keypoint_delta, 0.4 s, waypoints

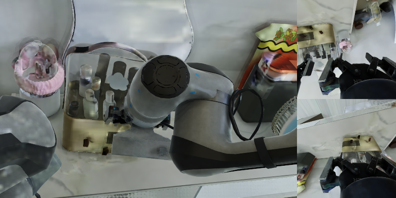R 69 555 517, -2 87 50, -100 0 -4, 88. L -187 507 417, -23 38 89, -97 -19 -17, 88. Camera 751, 13 66 74, 98 -19 0

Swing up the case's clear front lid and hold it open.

R447533497495481530496482525 L499499499
